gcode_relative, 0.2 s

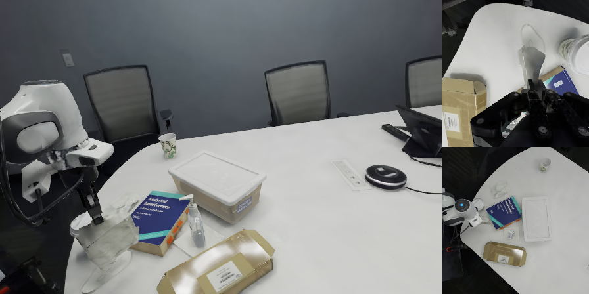R 356 42 209, -1 1 -100, 35 93 0, 9. Camera 124 -536 636, 72 52 -45, 54 -84 -10

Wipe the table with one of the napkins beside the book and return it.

G91 G1 X-4.4 Y-12.3 Z-24.6 A-0.1 B-0.1 C0.1 S0.0
